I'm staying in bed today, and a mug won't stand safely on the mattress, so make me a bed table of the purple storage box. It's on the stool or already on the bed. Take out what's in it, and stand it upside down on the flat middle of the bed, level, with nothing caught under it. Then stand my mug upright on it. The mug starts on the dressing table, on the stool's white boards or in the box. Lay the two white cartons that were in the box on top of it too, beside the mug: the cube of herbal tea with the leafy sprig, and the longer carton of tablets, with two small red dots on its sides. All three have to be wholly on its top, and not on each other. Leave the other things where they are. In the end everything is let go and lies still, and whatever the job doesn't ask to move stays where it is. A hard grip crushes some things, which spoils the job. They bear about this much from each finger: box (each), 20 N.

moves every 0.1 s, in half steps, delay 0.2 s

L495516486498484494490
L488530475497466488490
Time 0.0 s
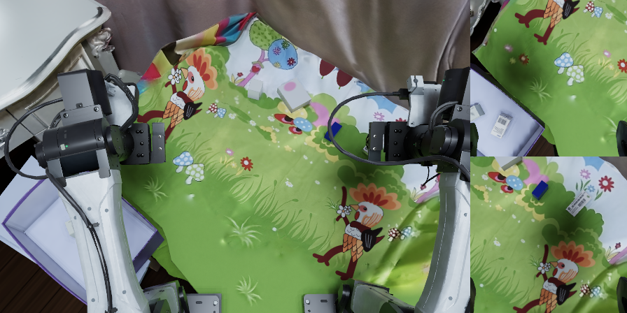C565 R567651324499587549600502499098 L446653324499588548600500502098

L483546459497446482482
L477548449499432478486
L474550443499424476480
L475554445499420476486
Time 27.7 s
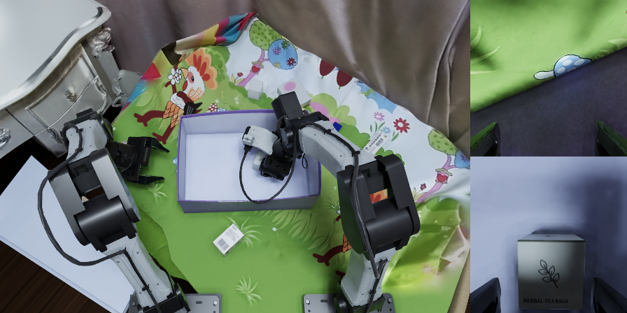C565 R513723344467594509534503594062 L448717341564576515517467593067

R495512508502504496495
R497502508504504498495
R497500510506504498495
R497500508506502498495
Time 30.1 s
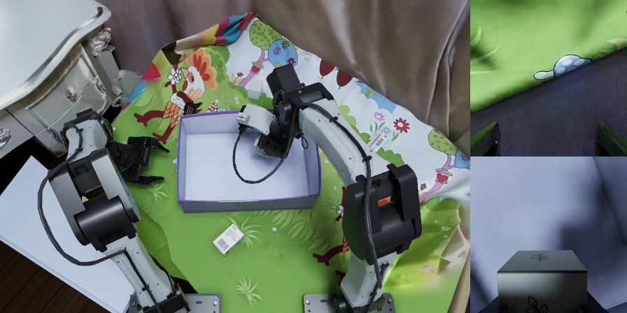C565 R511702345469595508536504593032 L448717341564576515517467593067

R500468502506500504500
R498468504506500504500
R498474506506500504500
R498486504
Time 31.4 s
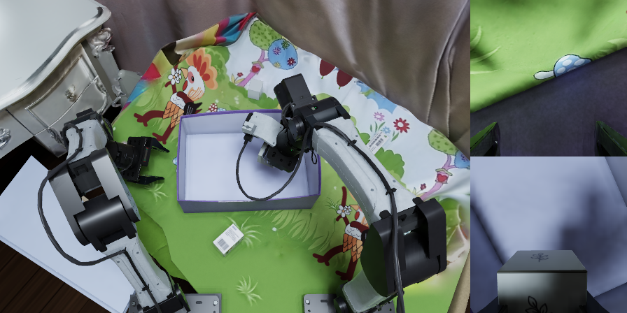C565 R513693332468594513541502591033 L448717341564576515518467593067

R534530372496540494500
R540552373494542494500
R543592393492544493500
R543616417494546492500
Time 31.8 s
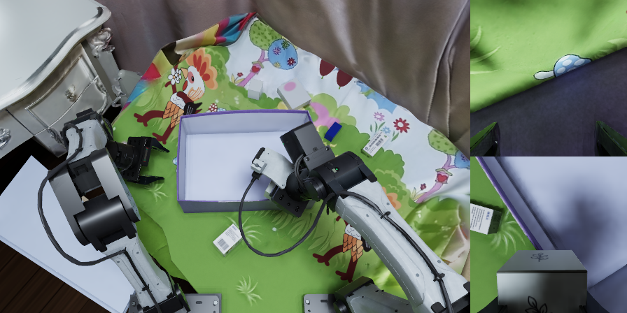C565 R517691309468593519553501585033 L448717341564576515518467593067

R540638441494544492500
R541648453492544493500
R534634470493534490500
R531620478493526490500
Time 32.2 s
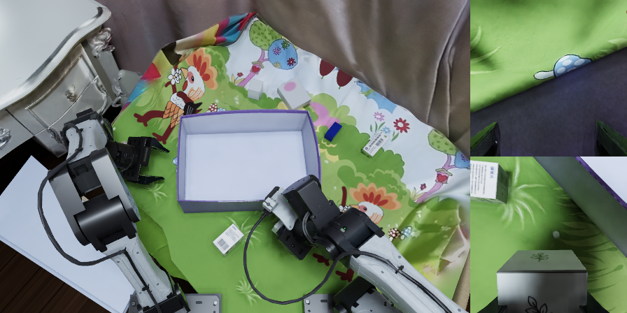C565 R521707295471593524567502574033 L448717341564576515518467593067

R523590489495516490500
R523574489495510490500
R519552489495506490500
R517536489495504490500
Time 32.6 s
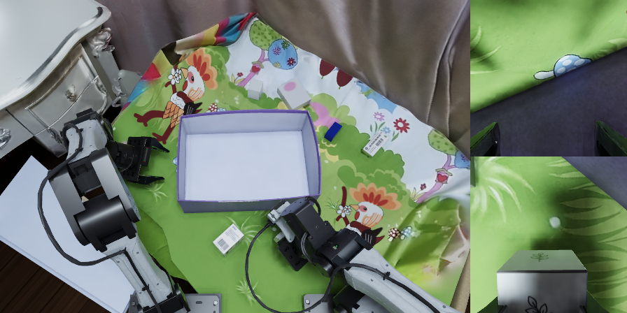C565 R523722293473592527575503566033 L448717341564576515518467593067

R515526491497502490534
R514522493497502490534
R514522493498502492518
R514522493498502492500
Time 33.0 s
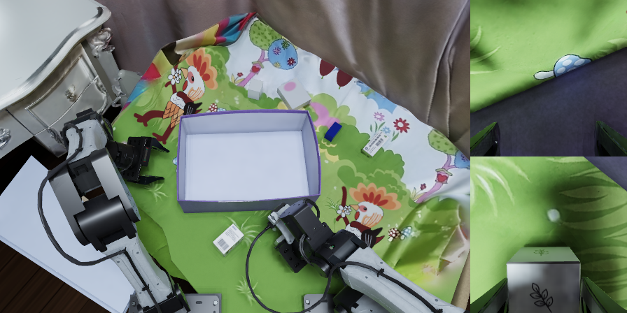C565 R524725292474593525576503565057 L448717341564576515518467593067

R515484489500502492500
R515444487
R514410501498510502500
R504384526503520514500
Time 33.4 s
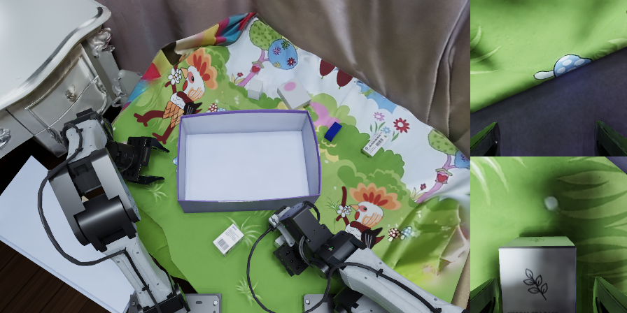C565 R527726289479595522577502564066 L448717341564576515518467593067

R514406537495538518500
R521432541487552523500
R525448541482558527500
R524454539478560529500
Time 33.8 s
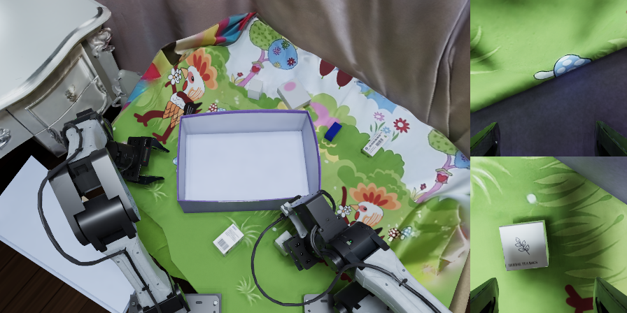C565 R531711292481595524585504552066 L448717341564576515518467593067

R525456541478558533500
R523456545478558535500
R525460549478558537500
R525462553480558539500
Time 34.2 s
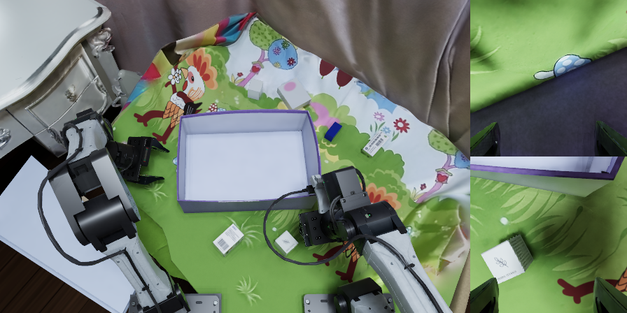C565 R538706299478595520597518518066 L448717341564576515518467593067

R525468555478558539500
R526470559480556539500
R526478565479556541500
R526484568479558543500
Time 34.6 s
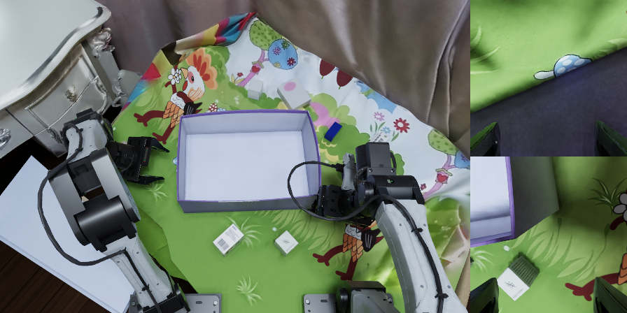C565 R546703308470594516593533482066 L448717341564576515518467593067

R525492573477558544500
R521496575475558544500
R515506581473556544500
R511512585473558544500
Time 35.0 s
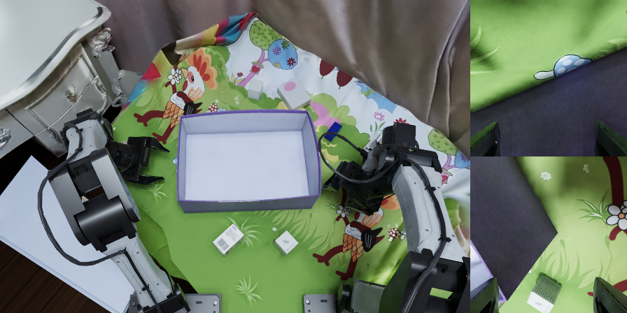C565 R552705318458590514575542449066 L448717341564576515518467593067

R502524594471558542500
R494532599467558542500
R486536593464554540500
R479540585464550538500
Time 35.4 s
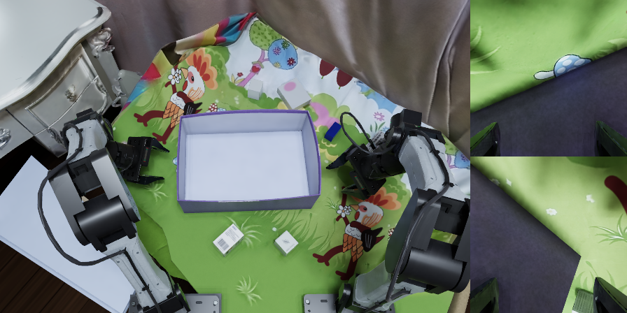C565 R555711330447584512549542424066 L448717341564576515518467593067

R484518557478534527500
R484500535489520519500
R489484521499510512500
R493484520502506508500
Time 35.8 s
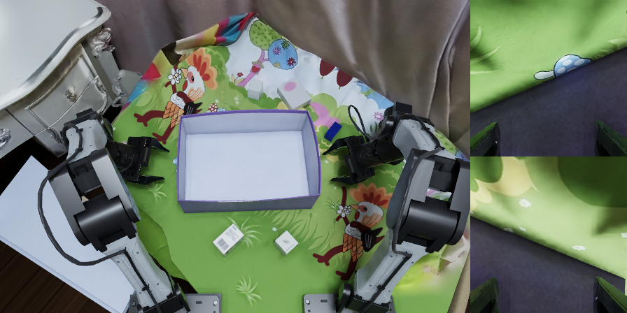C565 R554719340438578510525531408066 L448717341564576515518467593067

R493486518504502508500
R495488516504502506500
R495492512504500506500
R496498506
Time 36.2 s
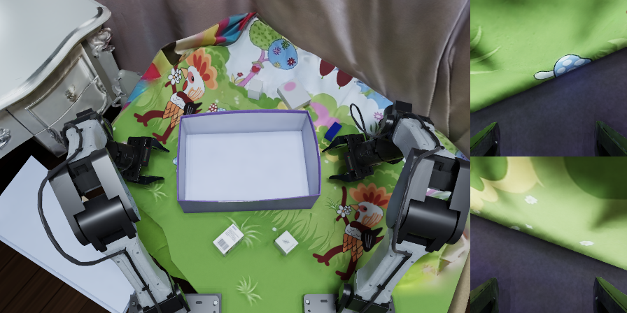C565 R553718342437576512521531407066 L448717341564576515518467593067

R498500504
hold
hold
hold
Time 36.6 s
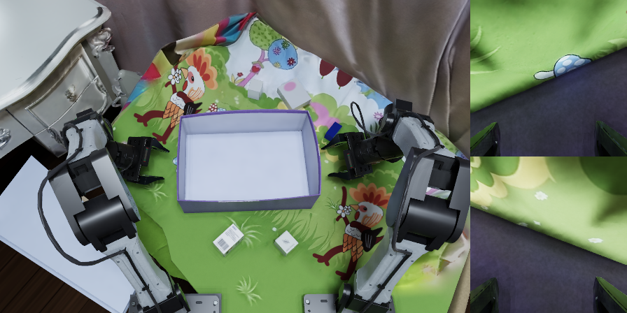C565 R552717343435575512520532407066 L448717341564576515518467593067

R490510501500500500460 L514510501500498500460
R478520501502500500460 L528520500500498500460
R462530496498500500460 L546530495498498500460
R451538483490502503473 L557532488494496496472
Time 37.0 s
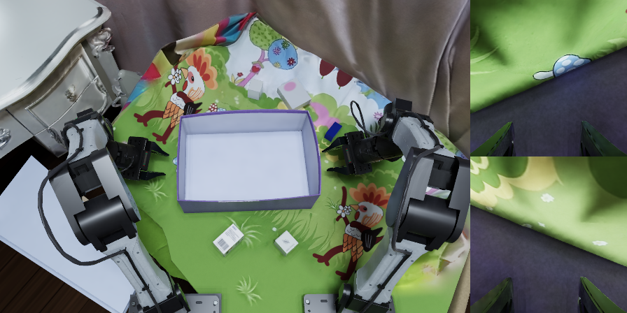C565 R552717345435575515520535409037 L449718341563576515518466592038

R454530477488504503487 L551516489494494496486
R462520476488504503500 L542502491494492496500
R473512478488504503500 L530490494498492498500
R479508481490504503500 L524484497500492498500
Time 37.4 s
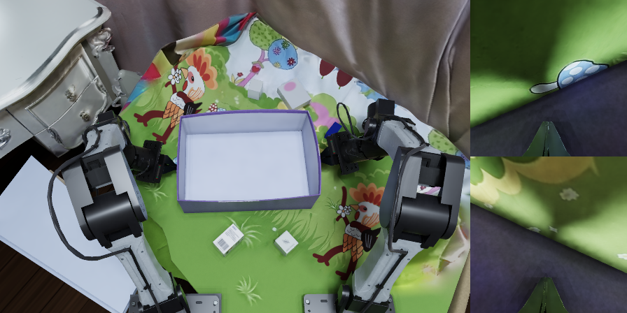C565 R545721346435575515522537410000 L457724341563576513520468592000

R479506479492502502500 L522484495500494496500
R481504479494500502500 L522484495502496494500
R481502477494498502500 L522484495502498494500
R481502477494498502500 L522482495502498494500
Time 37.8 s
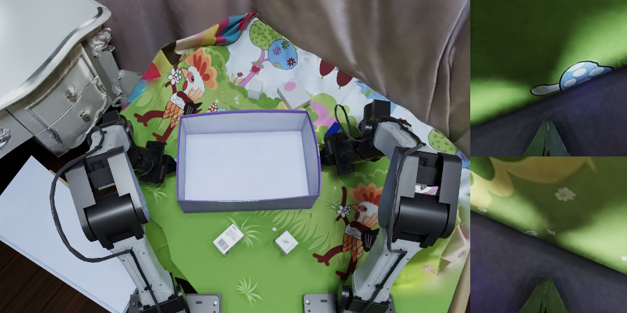C565 R544722346436575515520535409000 L457725341561578513518469593000

R481502477494498502500 L522482495502498494500
R481500477494498502500 L522484495504500494500
R481498479496498504500 L522484497503500492500
R483496485498496504500 L520484499503500492500
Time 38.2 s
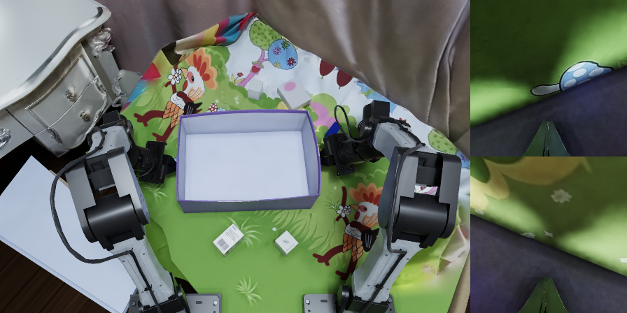C565 R544723345437576515519535408000 L457724341560578514518469593000

R483496489498496506500 L520484501503500490500
R484494493498496506500 L520486503503502490500
R486494493498498506500 L520488503503502490500
R486496493498498506500 L520490503503502490500
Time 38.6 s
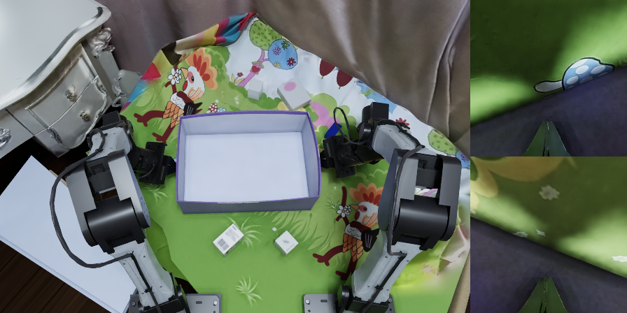C565 R544723344438577515520534408000 L457724341559579515517469594000

R486496493498496506500 L520490503503502490500
R486494495498496506500 L520488503503502490500
R486496495498496506500 L520488503503502490500
R486496495498498506500 L520488503503502490500
R486494495498498506500 L520490503503502490500
R486496495498498506500 L520490503503502490500
R486494495498496506500 L520488503503502490500
R486494495498496506500 L520488503503502490500
R480484495501494510500 L524478504505504488500
R474472496503494512500 L530466504507506484500
R470452496507490516500 L536446504511510479500
R464432498511486521500 L540430505514514475500
R460412504524478529500 L541416513528520472500
R457394517538474536500 L539406520540524469500
